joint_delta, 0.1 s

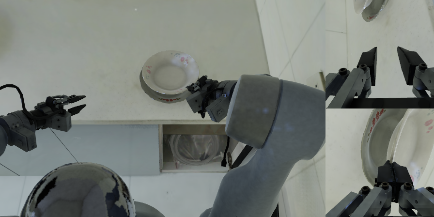R joints -86 -85 13 119 34 31 27, 493 -175 485, 52 48 -71, 52 48 71, 3. L joints 33 9 0 -137 -22 3 22, 417 149 521, 63 -60 -50, -57 8 -82, 30. Camera -17 -101 1327, 46 1 -89, 2 -100 0

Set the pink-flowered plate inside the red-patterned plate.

R500532521493499479483497 L500500500500500500500499
